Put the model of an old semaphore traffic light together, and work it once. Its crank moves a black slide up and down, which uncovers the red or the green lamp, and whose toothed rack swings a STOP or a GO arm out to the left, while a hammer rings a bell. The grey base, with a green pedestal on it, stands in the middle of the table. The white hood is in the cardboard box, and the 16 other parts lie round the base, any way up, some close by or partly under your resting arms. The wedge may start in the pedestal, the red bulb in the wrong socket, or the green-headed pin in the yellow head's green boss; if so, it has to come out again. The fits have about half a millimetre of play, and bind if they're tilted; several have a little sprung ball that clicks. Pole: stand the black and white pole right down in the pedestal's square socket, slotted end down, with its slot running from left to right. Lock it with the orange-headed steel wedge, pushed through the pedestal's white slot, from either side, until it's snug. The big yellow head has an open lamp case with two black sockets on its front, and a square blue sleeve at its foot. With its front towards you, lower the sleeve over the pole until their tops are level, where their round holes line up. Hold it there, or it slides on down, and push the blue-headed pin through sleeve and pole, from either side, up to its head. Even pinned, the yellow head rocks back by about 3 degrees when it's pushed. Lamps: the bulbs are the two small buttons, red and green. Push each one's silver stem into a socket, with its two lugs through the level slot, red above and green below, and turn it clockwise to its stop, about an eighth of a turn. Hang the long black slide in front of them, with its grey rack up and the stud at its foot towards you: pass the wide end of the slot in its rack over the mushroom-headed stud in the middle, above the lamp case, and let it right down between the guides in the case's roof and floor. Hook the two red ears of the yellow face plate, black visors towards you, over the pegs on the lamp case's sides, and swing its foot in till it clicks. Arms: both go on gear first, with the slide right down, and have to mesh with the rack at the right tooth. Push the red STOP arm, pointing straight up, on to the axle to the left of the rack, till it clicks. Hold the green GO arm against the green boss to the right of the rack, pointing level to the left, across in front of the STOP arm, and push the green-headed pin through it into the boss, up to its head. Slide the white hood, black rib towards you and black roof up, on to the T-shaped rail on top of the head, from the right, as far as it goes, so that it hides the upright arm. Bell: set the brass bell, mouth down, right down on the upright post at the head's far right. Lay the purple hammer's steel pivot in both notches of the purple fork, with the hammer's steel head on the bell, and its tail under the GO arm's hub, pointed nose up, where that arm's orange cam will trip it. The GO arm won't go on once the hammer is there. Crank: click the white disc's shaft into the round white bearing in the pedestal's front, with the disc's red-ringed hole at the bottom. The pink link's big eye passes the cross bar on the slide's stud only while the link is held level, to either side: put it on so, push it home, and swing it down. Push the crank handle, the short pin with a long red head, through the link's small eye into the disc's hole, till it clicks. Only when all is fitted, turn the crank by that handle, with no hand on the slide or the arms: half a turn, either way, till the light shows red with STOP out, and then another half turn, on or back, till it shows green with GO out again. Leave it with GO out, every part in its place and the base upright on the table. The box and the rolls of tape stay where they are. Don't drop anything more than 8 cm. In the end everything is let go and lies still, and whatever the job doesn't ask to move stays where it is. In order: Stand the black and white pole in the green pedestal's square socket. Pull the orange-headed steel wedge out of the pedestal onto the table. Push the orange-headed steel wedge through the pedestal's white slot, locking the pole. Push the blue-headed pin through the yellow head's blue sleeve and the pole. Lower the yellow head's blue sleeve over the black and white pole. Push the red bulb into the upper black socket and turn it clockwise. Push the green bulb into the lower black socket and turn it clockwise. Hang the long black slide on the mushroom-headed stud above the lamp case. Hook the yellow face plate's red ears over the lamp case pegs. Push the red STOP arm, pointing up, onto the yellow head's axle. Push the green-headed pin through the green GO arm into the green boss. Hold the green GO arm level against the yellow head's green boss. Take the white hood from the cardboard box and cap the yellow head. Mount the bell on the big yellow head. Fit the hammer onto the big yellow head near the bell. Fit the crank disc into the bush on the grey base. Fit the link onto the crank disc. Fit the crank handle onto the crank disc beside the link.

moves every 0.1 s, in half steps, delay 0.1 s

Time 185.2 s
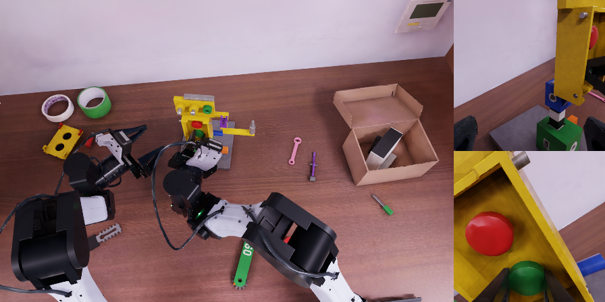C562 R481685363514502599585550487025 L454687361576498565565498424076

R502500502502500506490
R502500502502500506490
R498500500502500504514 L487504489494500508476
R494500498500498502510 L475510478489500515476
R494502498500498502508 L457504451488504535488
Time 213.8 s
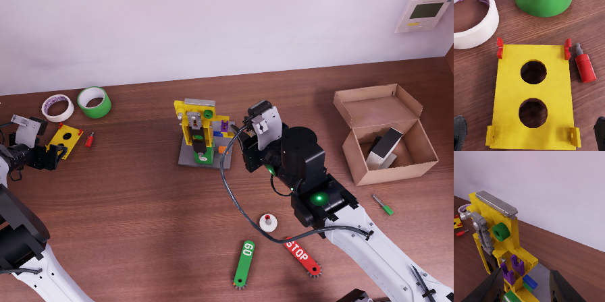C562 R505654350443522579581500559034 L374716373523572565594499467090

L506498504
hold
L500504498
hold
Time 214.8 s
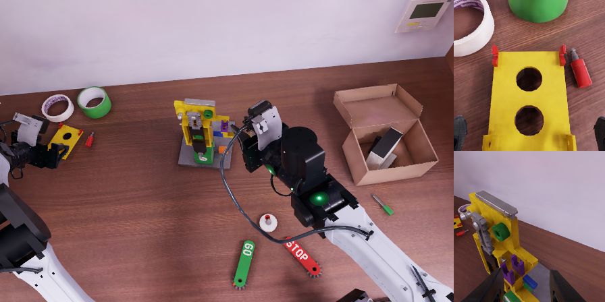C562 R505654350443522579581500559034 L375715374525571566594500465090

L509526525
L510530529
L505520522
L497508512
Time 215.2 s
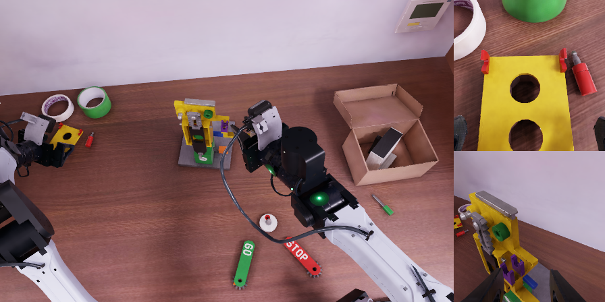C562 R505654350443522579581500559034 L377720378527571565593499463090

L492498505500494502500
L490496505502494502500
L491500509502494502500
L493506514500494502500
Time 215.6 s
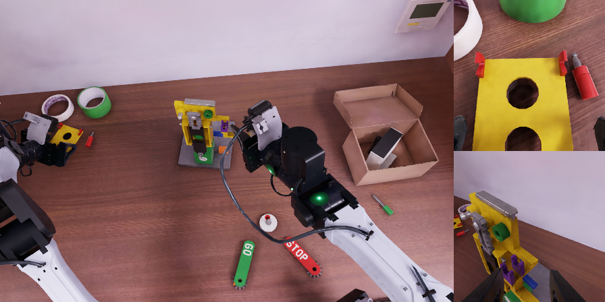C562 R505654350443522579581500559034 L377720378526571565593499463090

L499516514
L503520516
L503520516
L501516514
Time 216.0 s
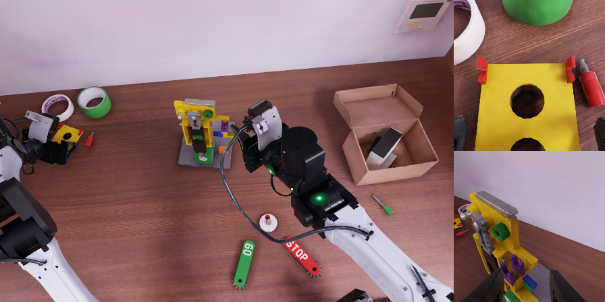C562 R505654350443522579581500559034 L378723381526571565593499464090

L499512516
L499512514
L499512512
L500508508
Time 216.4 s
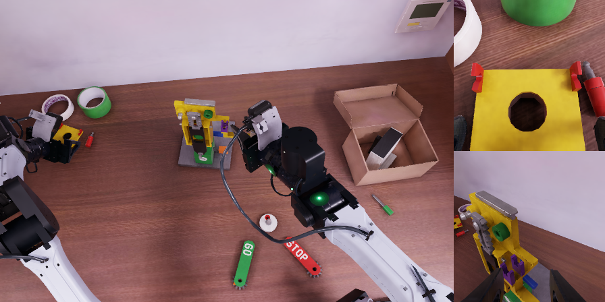C562 R505654350443522579581500559034 L379724383526571565593499464090

L498504506
L496502506
L496500504
L496502504
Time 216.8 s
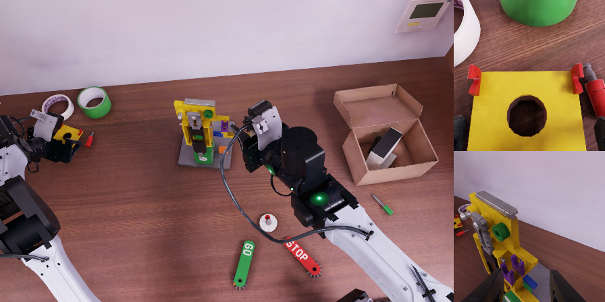C562 R505654350443522579581500559034 L379724383526571565593499464090

L496504504
L498504502
hold
hold
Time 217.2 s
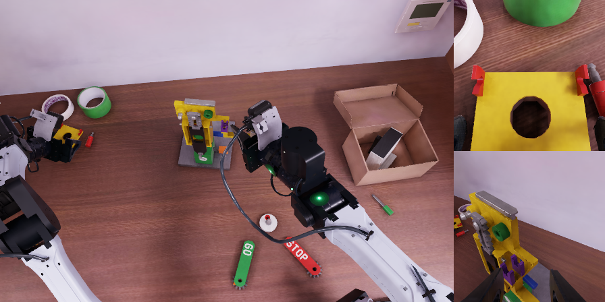C562 R505654350443522579581500559034 L378725384524571566594500466090

L500502498500500500460
L500502498500500500460
L502502498500500500460
L502502498500500500460
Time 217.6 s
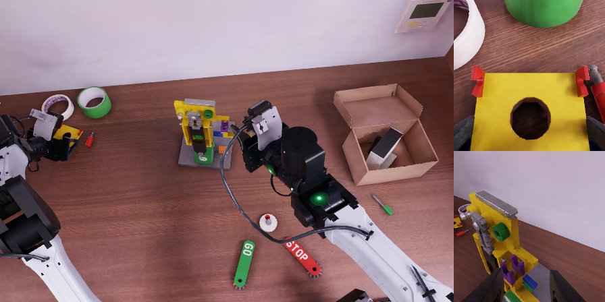C562 R505654350443522579581500559034 L378725384524571566594500466072

L502502496500500498460
L504504496
L504504496
L504502496
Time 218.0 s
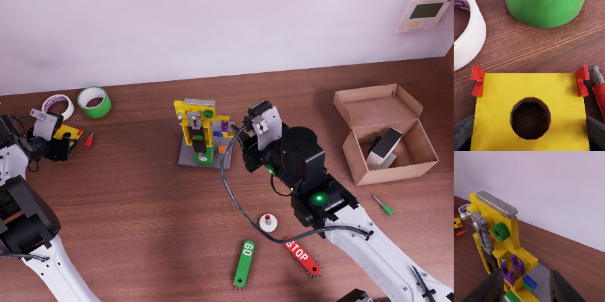C562 R505654350443522579581500559034 L378725384524571566594500466072

L504502496
L504502496
L502502494
L502502494
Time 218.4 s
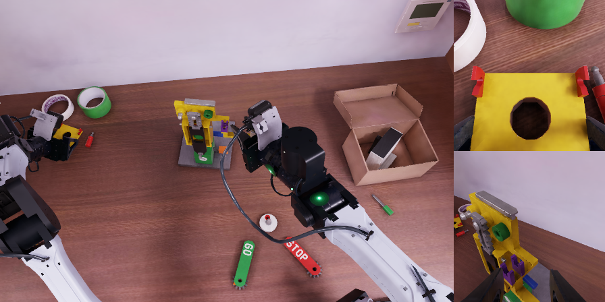C562 R505654350443522579581500559034 L378725384524571567594500466072

L502502494
L500502496
L500502496
L500502496
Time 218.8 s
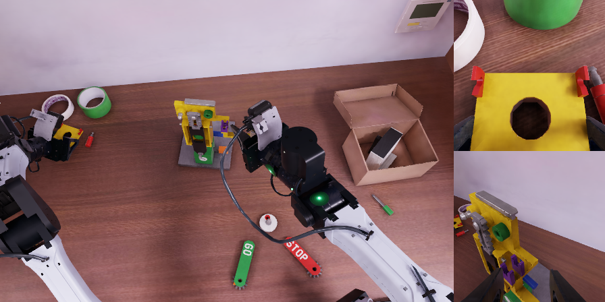C562 R505654350443522579581500559034 L378725384524570567594500466072

R494500496495498510521 L500496496
R491498489489496519521 L500488496
R479496479474490538510 L498472496
R470496466461484556500 L498454498
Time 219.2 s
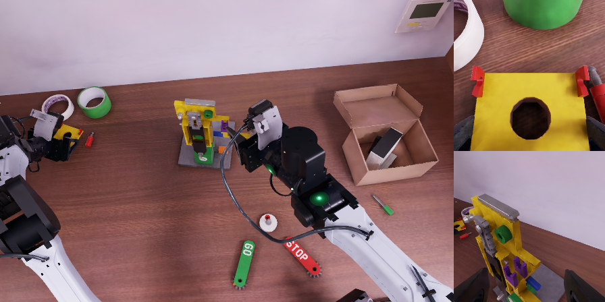C562 R504654350441521578580507559055 L379725383525571566594499465072

R467494456450478567500 L504430498500500500490
R467498450440474570500 L508410500502498498490
R469502444432472570500 L535392492501496488490
R473502442428470568500 L563374486501494480490
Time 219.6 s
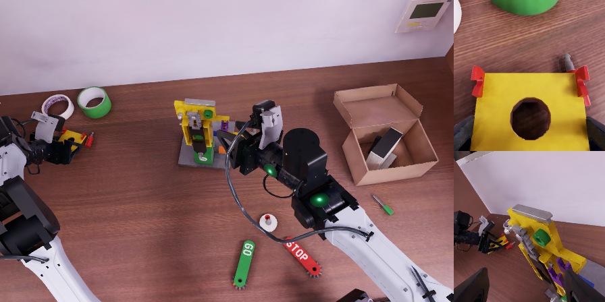C562 R498651344426516565564547561055 L383723378531575558594487467072

R480508441424468561500 L594362474500494468490
R484514441420466557500 L614366465498492460490
R488520439419462551500 L621378459495492454490
R492524437415460547500 L623388453491490449490
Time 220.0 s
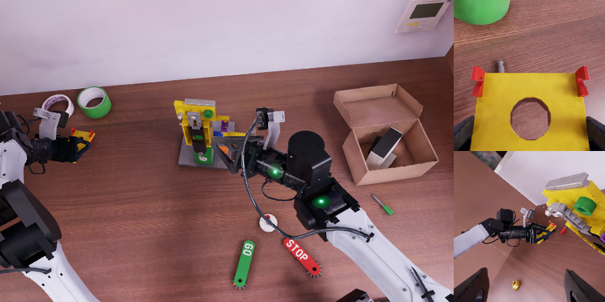C562 R494651336413511548536581546055 L400709369543573553590467473072

R496528434411456539500 L621390455489490447490
R500532432410454535500 L623390453489488445490
R504534430408452526500 L623388453491488445490
R508542430407452520500 L625390452489488445490
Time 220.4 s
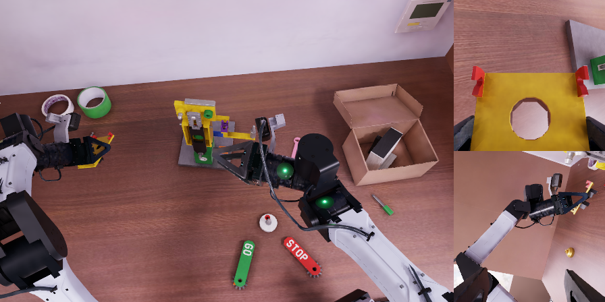C562 R493651327403506525510598516055 L420699359559565548579440485072

R510540440419458513500 L625388452489490443490
R511536451433466508500 L625390452489490443490
R510528469454478503500 L623392451488490441490
R509524485470488500500 L625392448484488441490
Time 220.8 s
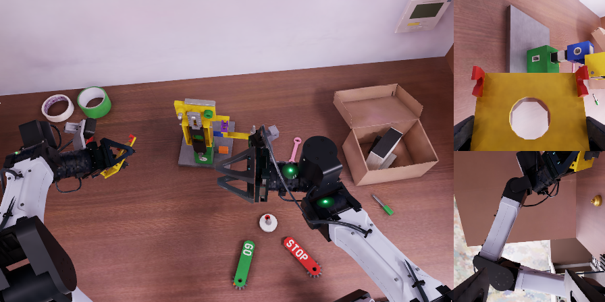C562 R494654319400504505503599486055 L440687349572552546561421495072

R508524495482494499500 L626394444480488439490
R508524500488498497500 L626394440476490436490
R508524502490500497500 L624398436470490434490
R508524504492500498500 L622404431464492434490
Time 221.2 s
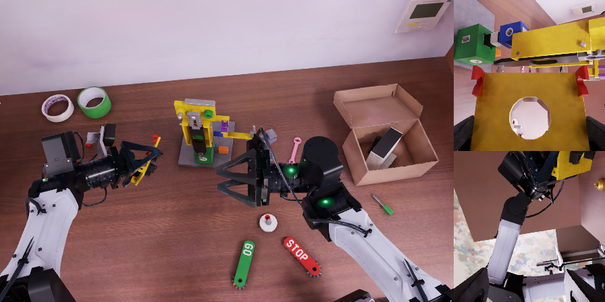C562 R494654317400504502503598482055 L459676342580536548541409499072

R506520504492500498500 L618410431456492433490
R502512502 L614418435452490435490
R502504500 L587436451453490447490
L558450472459486457490
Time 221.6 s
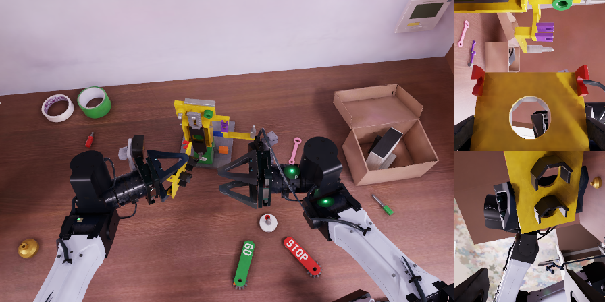C562 R495656318400505502504598478055 L482663327589513543509401512072

L524464497474486474490
L505470508485486485490
L495472512498490492490
L497470510504492496490
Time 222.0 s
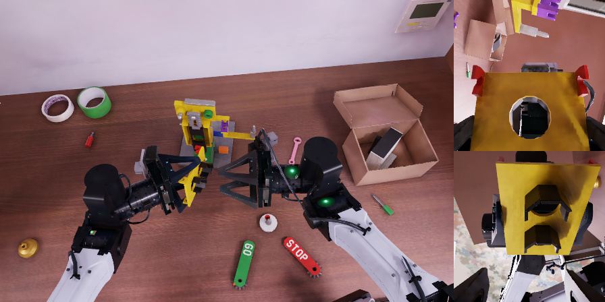C562 R495656318400505502504597478055 L485662326588511545498404528072

L498470506508494498490
L498470506510496499490
L500472506510498499490
L500476506508498498490
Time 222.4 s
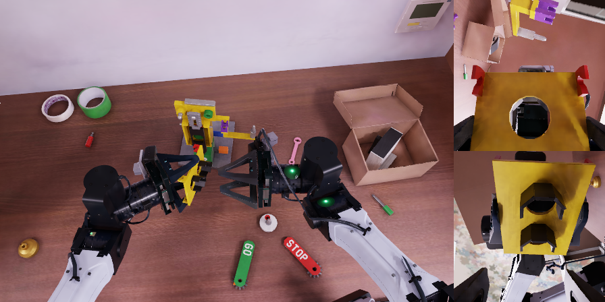C562 R495656318400505502505597478055 L485661327588510547497404527072

L500480504506498500490
L500480504506500500490
L502482502506500500490
L502490502
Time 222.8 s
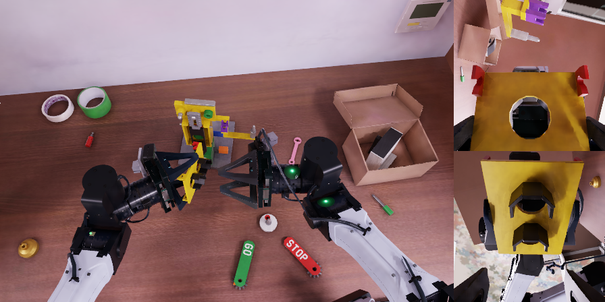C562 R495656318400505502505597478055 L485659327587509548497403525072

hold
hold
hold
hold
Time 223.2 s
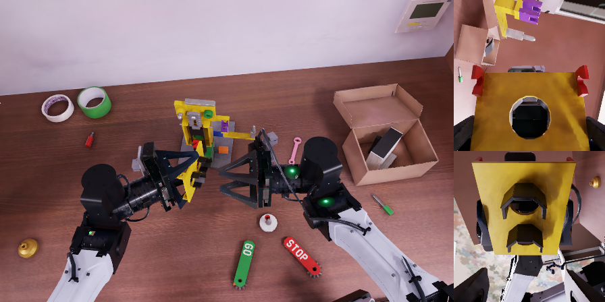C562 R495656318400505502505597478055 L485658327587509548497403524072

hold
R488500499
R476498497500498502500
R468498498
R462498498
R470496500
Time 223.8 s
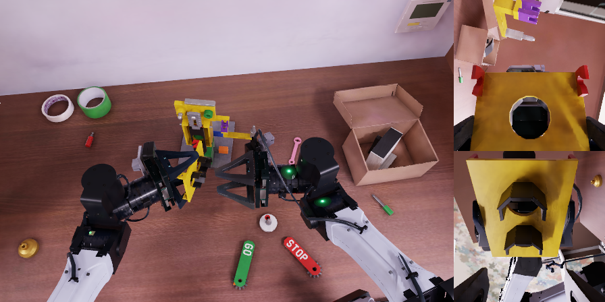C562 R492657317400505500505597477055 L485658327587509548497403524072

R482492503
R488488505
R488488503
R482488503
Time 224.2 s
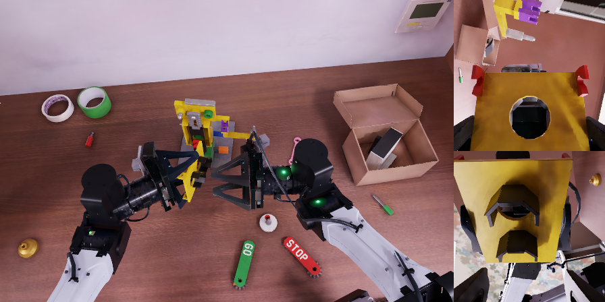C562 R491658318400505501505597476055 L485658327587509548497403524072

R474488500
R472486502
R472484504
R472480506506502504500
